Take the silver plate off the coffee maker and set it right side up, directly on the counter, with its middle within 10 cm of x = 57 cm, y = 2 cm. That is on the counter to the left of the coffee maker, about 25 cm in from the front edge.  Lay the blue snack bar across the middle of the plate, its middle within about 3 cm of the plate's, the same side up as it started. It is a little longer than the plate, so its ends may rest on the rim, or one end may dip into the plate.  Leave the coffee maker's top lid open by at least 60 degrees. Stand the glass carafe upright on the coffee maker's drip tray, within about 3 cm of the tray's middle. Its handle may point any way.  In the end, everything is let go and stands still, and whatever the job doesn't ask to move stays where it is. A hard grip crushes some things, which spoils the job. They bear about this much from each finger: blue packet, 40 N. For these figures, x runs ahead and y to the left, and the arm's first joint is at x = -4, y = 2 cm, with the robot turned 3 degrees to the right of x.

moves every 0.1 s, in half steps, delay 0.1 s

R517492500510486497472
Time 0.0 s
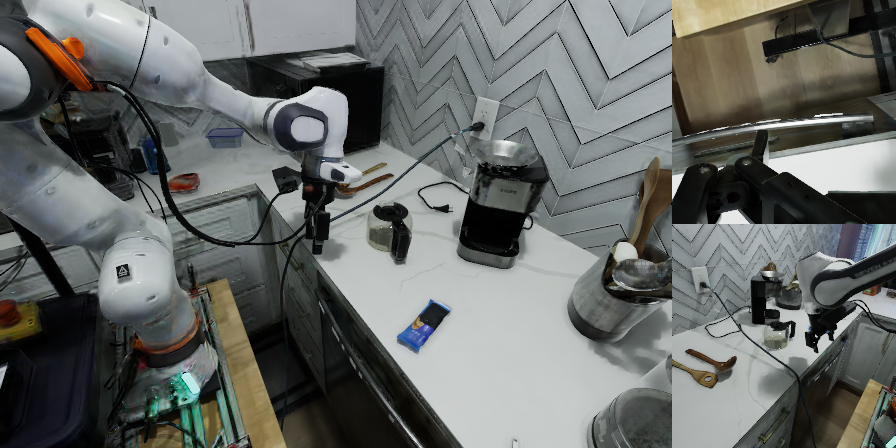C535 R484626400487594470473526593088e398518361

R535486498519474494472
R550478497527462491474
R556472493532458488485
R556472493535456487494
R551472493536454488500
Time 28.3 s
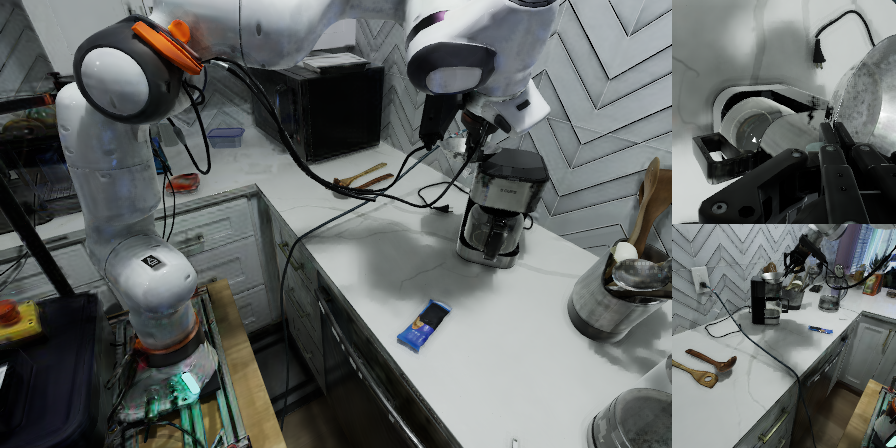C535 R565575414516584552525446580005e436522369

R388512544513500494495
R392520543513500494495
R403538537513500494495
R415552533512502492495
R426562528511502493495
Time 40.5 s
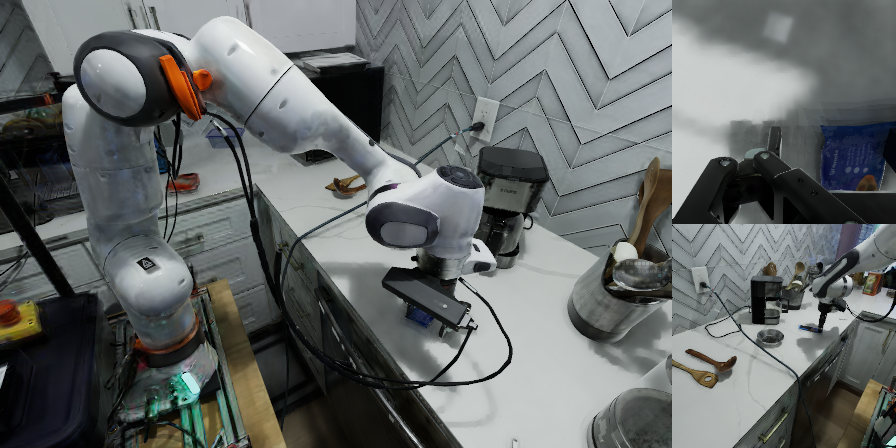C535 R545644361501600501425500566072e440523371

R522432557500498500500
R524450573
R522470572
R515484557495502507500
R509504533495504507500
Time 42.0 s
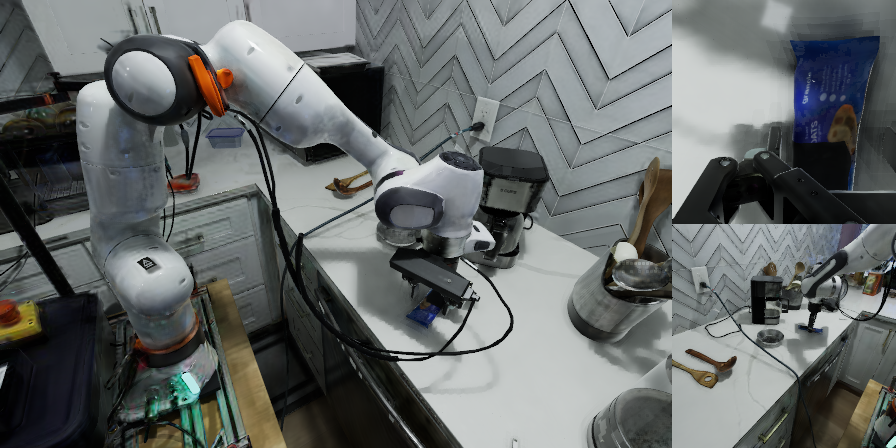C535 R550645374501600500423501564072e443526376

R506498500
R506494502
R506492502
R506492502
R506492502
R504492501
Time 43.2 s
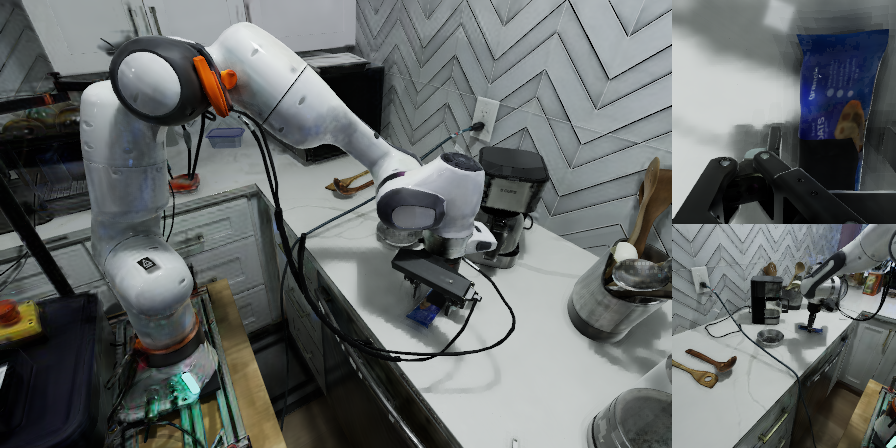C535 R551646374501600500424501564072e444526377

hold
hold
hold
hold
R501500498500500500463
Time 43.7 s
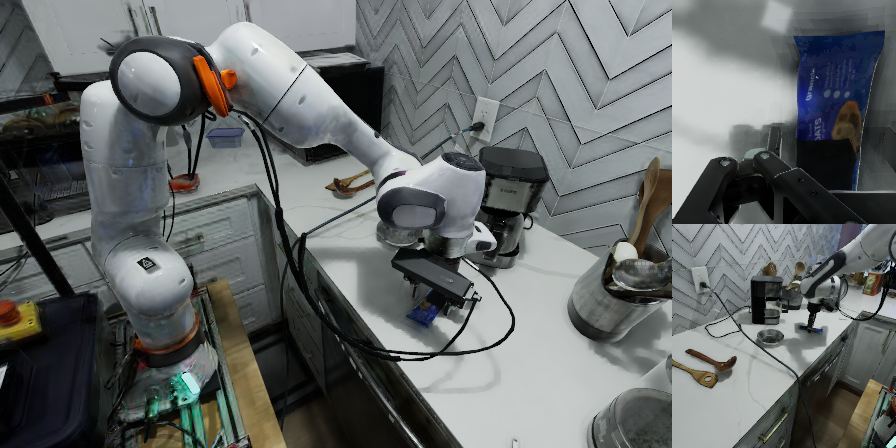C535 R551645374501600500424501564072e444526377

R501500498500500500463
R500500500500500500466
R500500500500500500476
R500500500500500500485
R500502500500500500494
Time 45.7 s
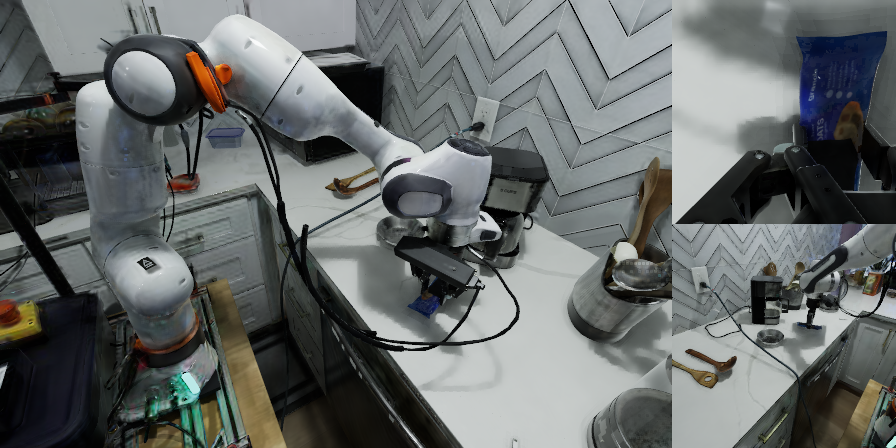C535 R552638378500600500426500567041e443525376

R476434606500520500490
R476462600498518499490
R479478592496518500490
R482484589496518499490
R484484588496518499490
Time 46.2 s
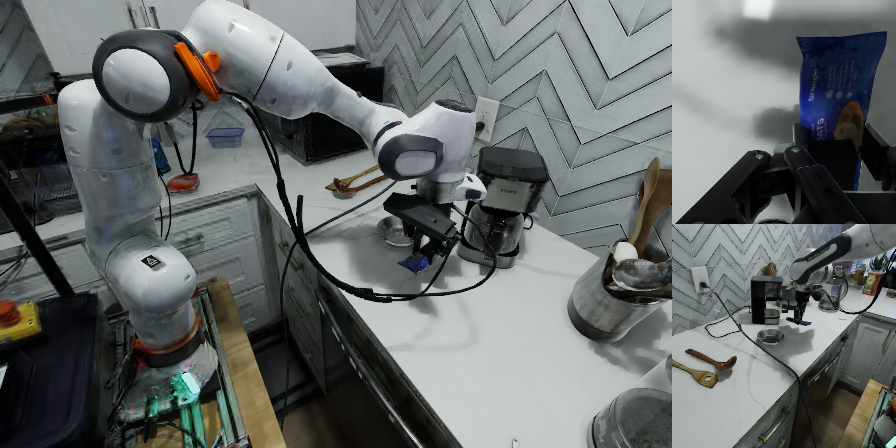C535 R549629398500600502432498573041e438524376

R489484588494518498490
R490486590494518500490
R492488591494518500490
R492492591494518500490
R493494593496518499490
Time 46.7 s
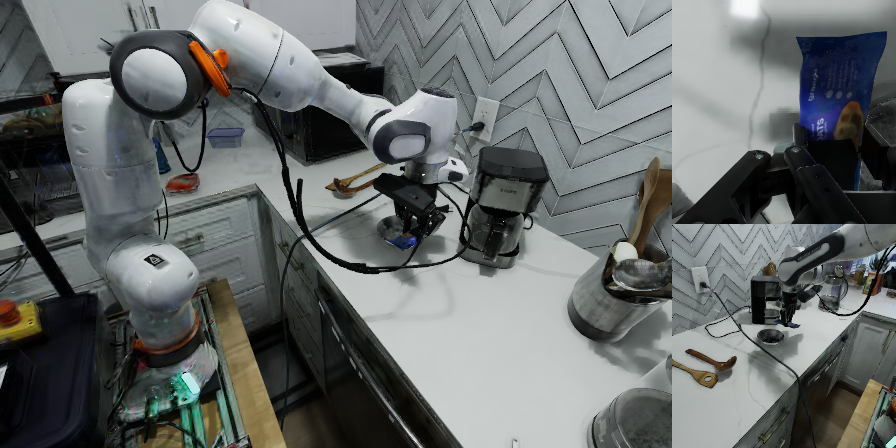C535 R546628416500600502438499578041e438524380

R493494593496518499490
R494502590498518499490
R496506580498518499490
R498506557498514499490
R500512540498514499490
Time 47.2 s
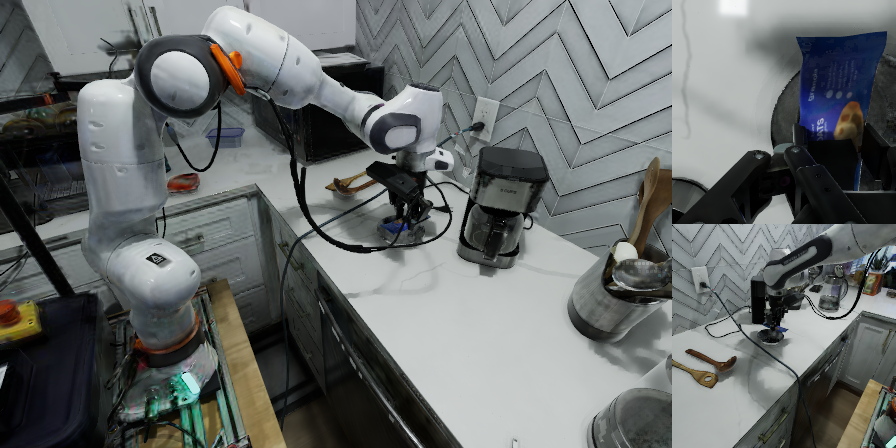C535 R544631433500600501443499583041e440527387

R502514529498512499490
R502514524499512497490
R504506518499510497490
R505506517500508496490
R507504515500508496490
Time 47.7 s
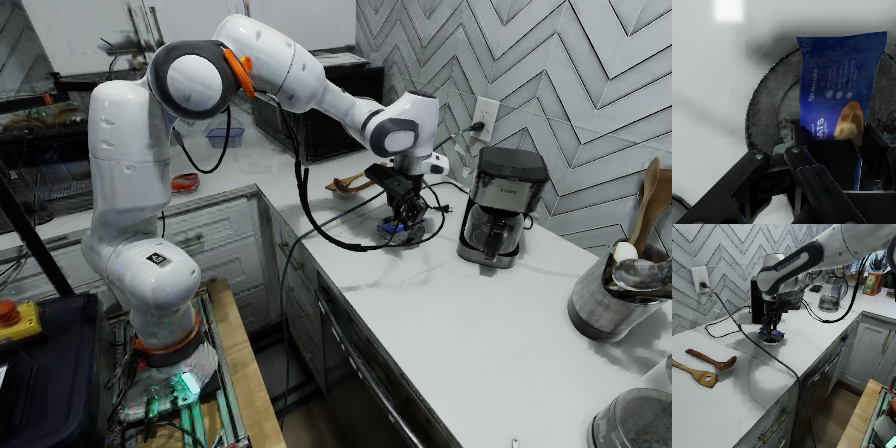C535 R543635436498600500446499584041e442529390

R507506515500508494490
R507506515500508494490
R509508516500508494490
R507508515502508494490
R508502514502508494490
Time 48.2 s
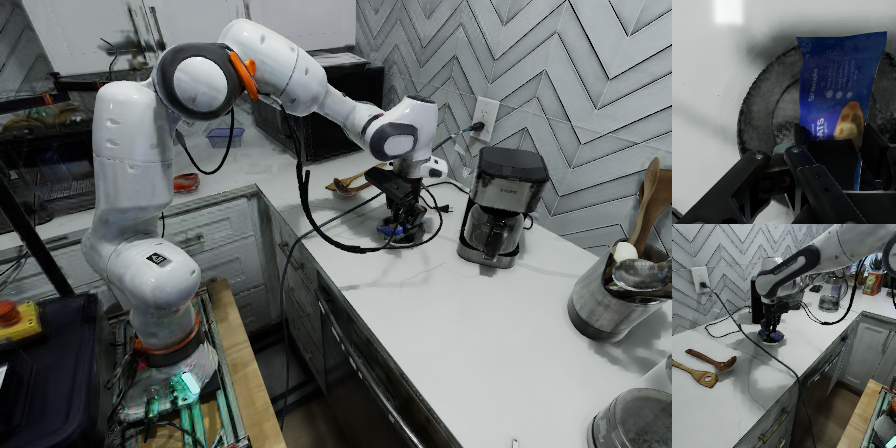C535 R543639437498600499447499585041e443530392

R508498512502506494490
R507496509500506494490
R507496509500506494490
R507496509500506494490
R507496509500506494490
R504496506500506494490
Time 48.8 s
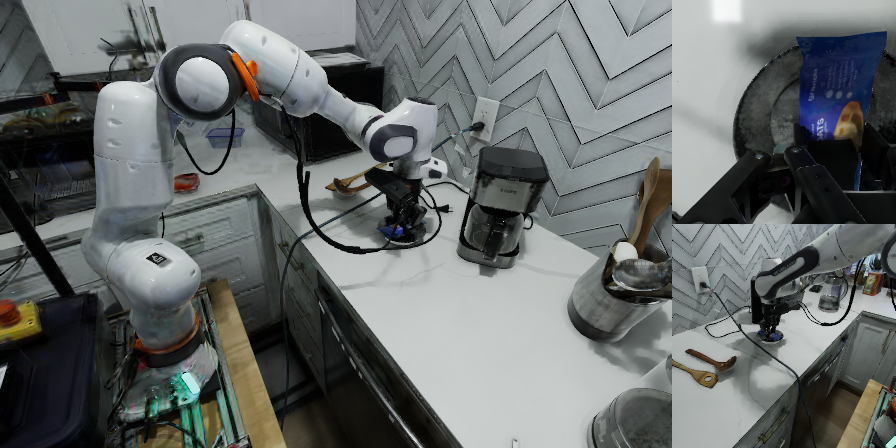C535 R543639438499600500448499585041e443531392

R503496503
R500496500
R498496495
R499498491
R497498490
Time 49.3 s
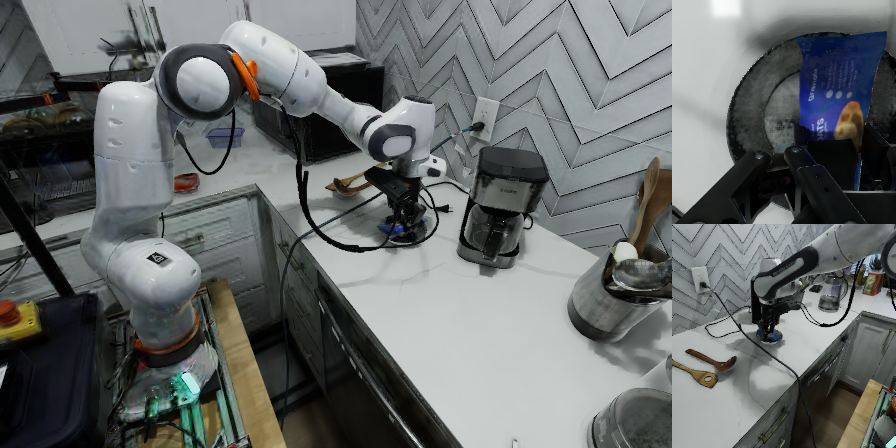C535 R544639440501600500450500586041e443531393

R496498492
R496496494
R495496496
R494496498
R496496500
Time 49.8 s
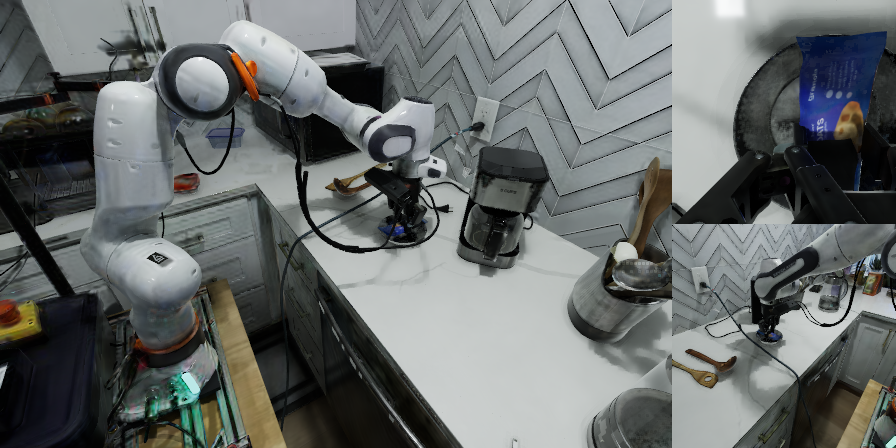C535 R544639439501600499450501586041e442530392

R497496501
R499496502
hold
hold
hold
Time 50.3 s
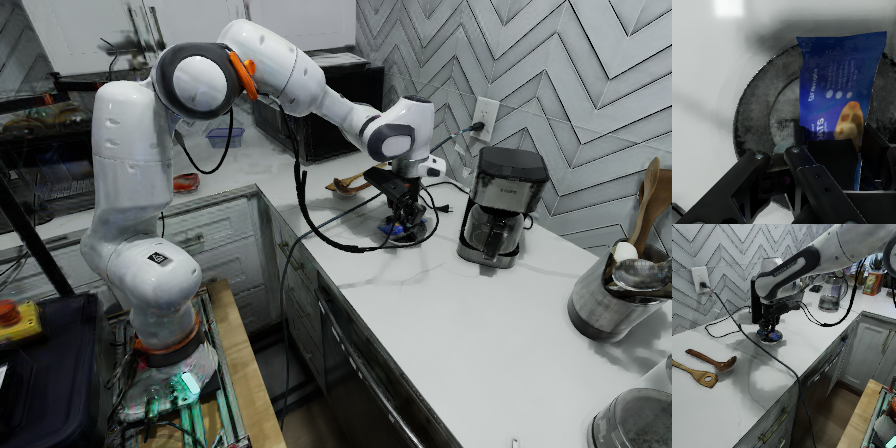C535 R544638439501600500450501586041e442530392

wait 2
R500500500500498500517
R500498500500498500517
R500492500500498500516
R500488500503498499508
R503448499507494494500
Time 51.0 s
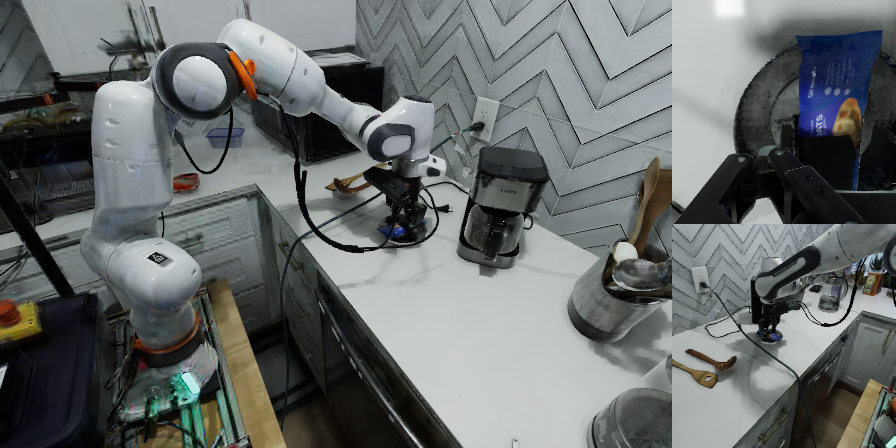C535 R544638439501600500449501586058e442530391

R503410497512490492500
R513386475521484482500
R523374455530476477500
R529398432532472476500
R533424416532472476500
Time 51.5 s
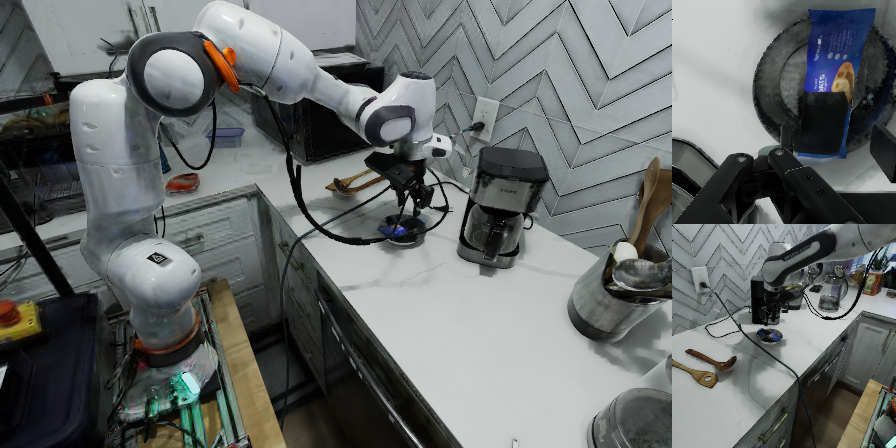C535 R548622437511599510444498583058e437525383

R526454431528476481500
R528468436528476481500
R533472440530474477500
R533476450525478479500
R539472442525478477500
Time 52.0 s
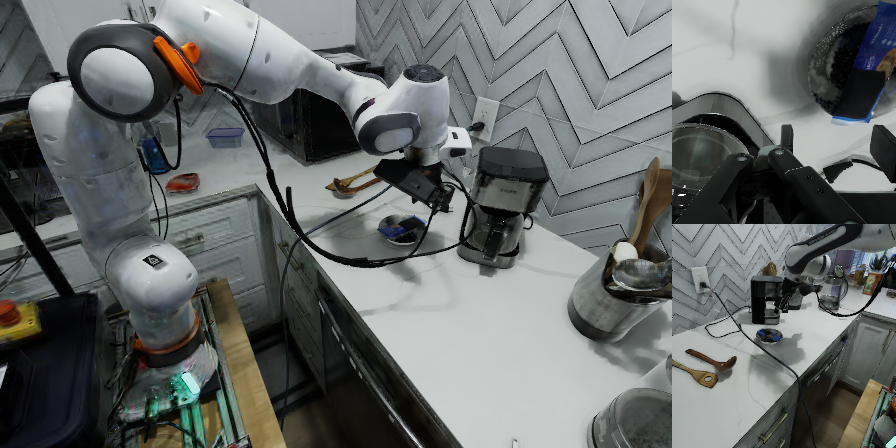C535 R555612422522593530432492573058e432521370

R544466439528476476500
R539468446525478477500
R547466443526476476500
R553464443528476472500
R546468455524478477500
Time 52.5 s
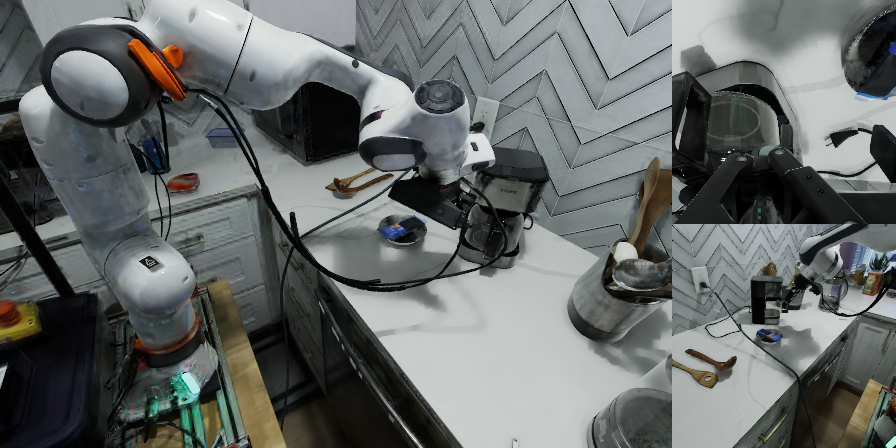C535 R562606411530583548423491564058e431520366

R557468455524476475500
R567466459527472474500
R564470470522476476500
R579474472522476474500
R586476481520476473500
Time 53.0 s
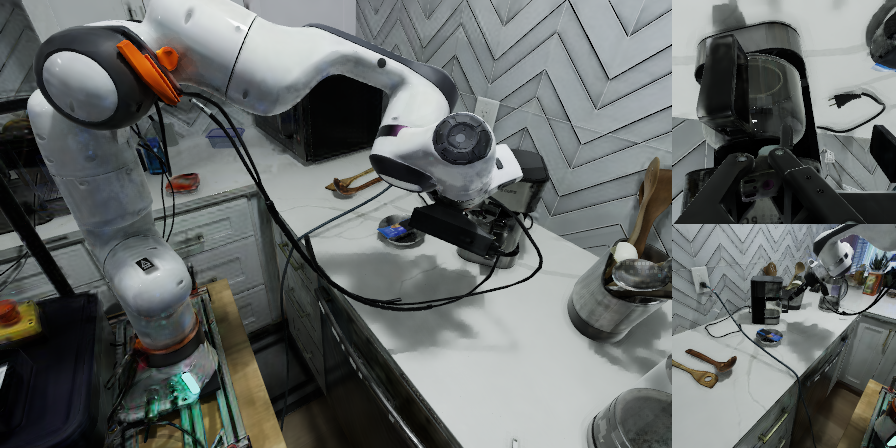C535 R569601402534569564416492554058e435521366

R586478487520476475500
R584486491517478478500
R580490498514480480500
R571492505511482483500
R564494507508484484500
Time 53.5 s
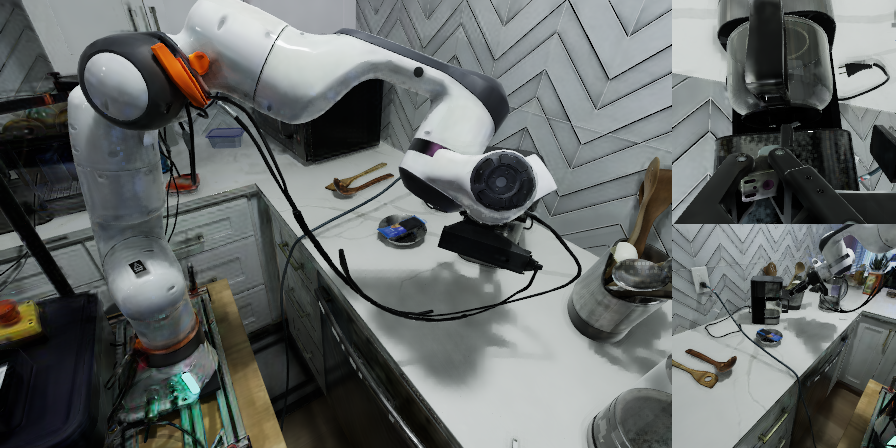C535 R579599400535558574411494546058e443525370

R556494510507486486500
R550492510507488486500
R546492508507488486500
R544492508509488486500
R542492507509488486500
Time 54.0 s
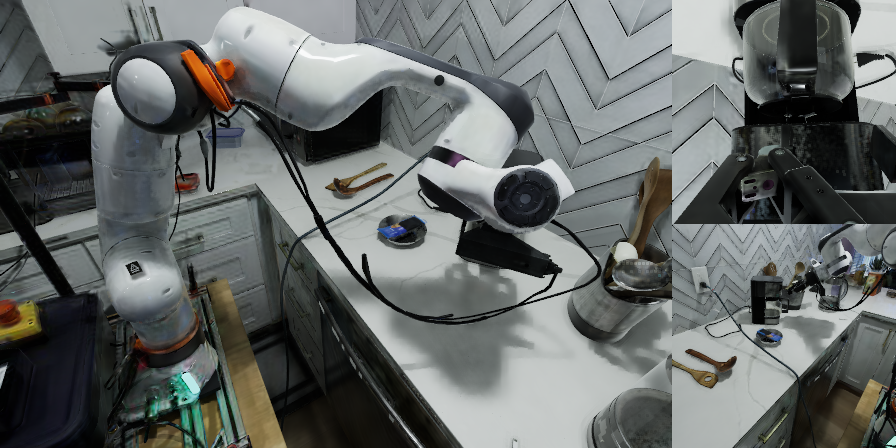C535 R584598400534554577410497543058e450528372

R536492507507488488500
R530494507503490491500
R524494509503490491500
R522492510503492491500
R520492510505492493500
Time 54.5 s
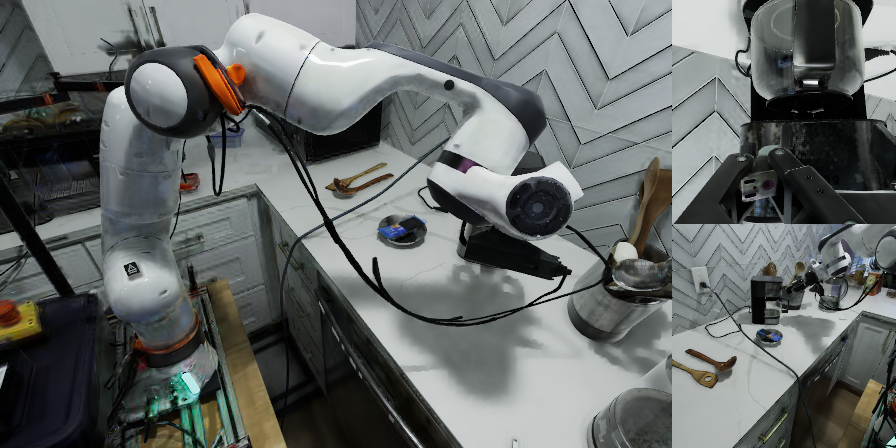C535 R587598400534552578409498541058e453530373

R519494507505492493500
R518496504502494494500
R514500503501496496500
R508502503
R503500503
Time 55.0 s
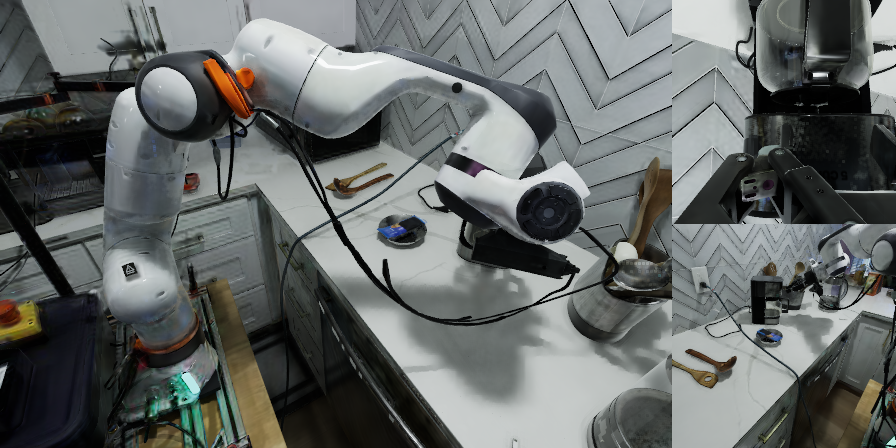C535 R589598401533550580407500538058e455532373

hold
R496496500
R496496499
R496498499
R496498499
R496498500
R496498500
R496498500
R496498500
R496498500
R496498500
R496498500
R496498500
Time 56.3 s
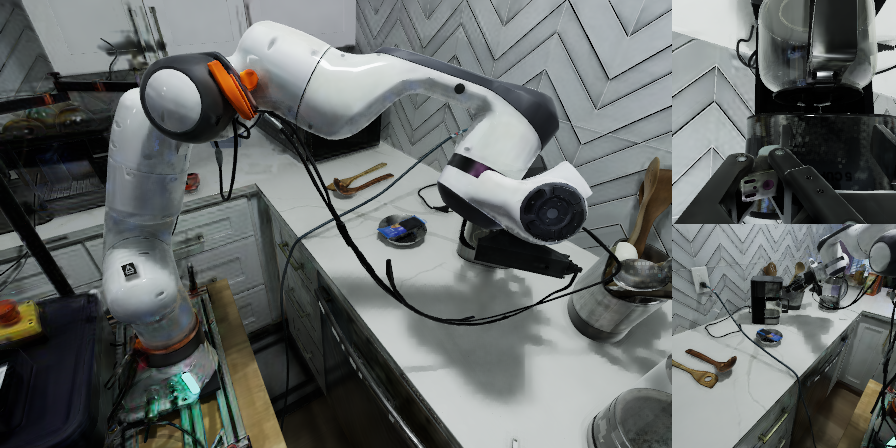C535 R590598401533550580407500537058e456532373

R496500500
R496502500
R496502500
hold
hold
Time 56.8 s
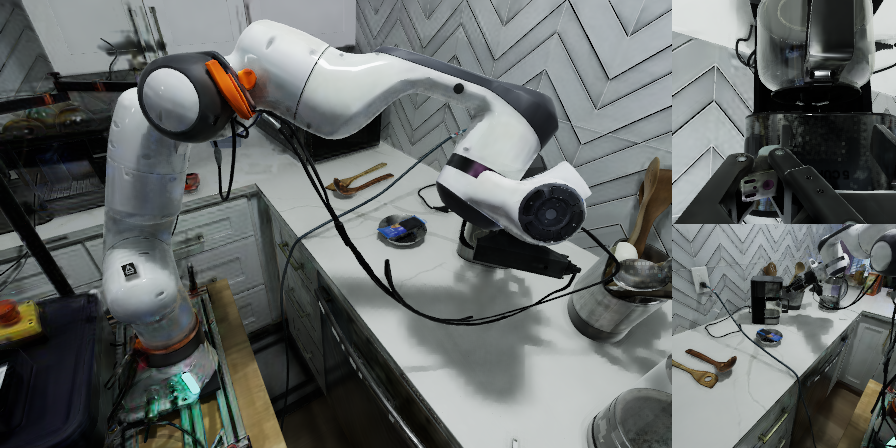C535 R590597401533549581407500538058e456532373

hold
hold
hold
R504494508498500499460
R507486515498500499460
R509476522498500499460
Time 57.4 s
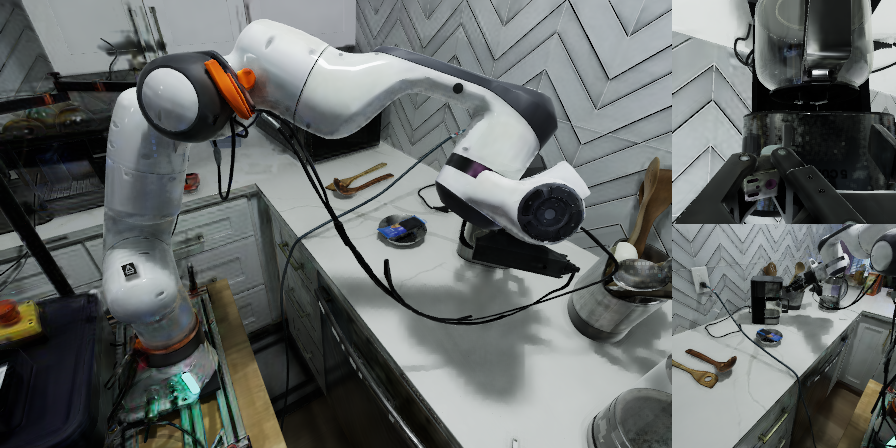C535 R589597402532549581407500537045e455532373

R511470523498502499460
R513462516498502499465
R514458507496504500474
R515454499496504500484
R516452497496504500494
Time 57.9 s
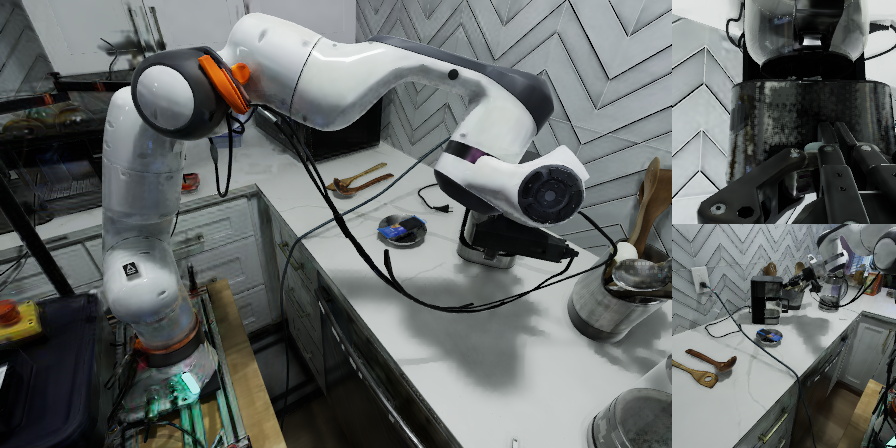C535 R589591405532548582407500536003e454531373

R518442504
R520434510
R523420524
R527406536
R533398550
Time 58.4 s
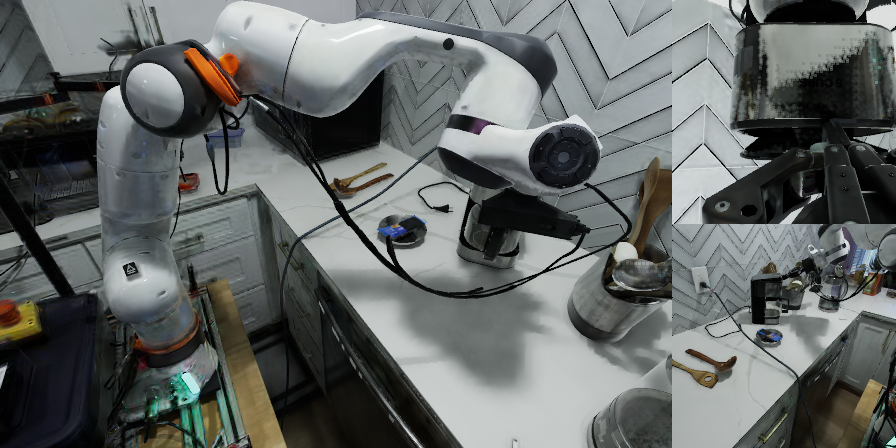C535 R590579407533548582407500537000e452529372

R535394560
R542400571
R548408578493500502500
R557426587493500502500
R565442596493500502500
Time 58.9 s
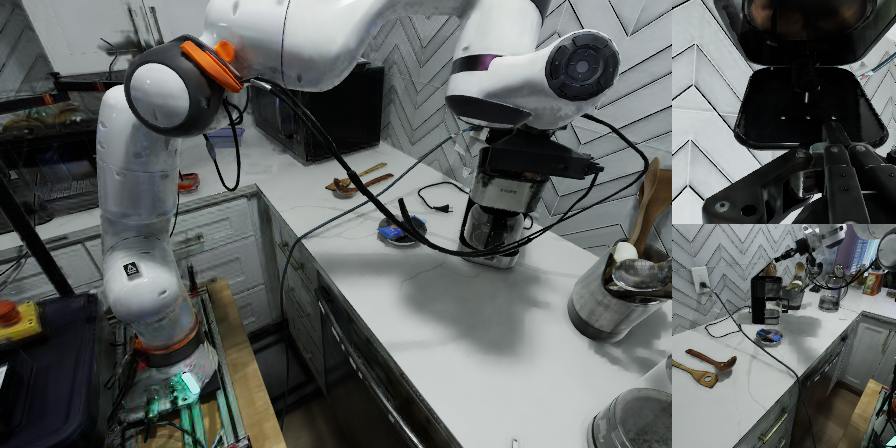C535 R594556420533546582407500537000e453530374

R562468587493500502500
R555490570493500502500
R550502550493502502500
R543506535493502502500
R539504527
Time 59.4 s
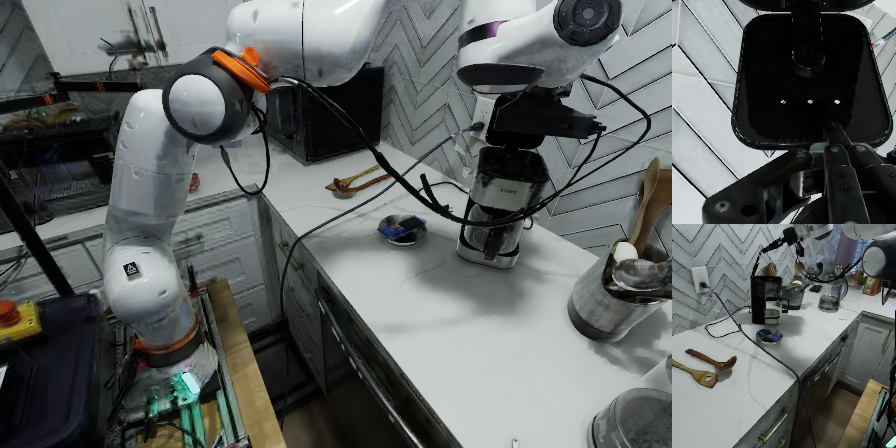C535 R599550433532548582407500537000e459535378

R535504521
R534504519
R532506516
R532506516
R529508515
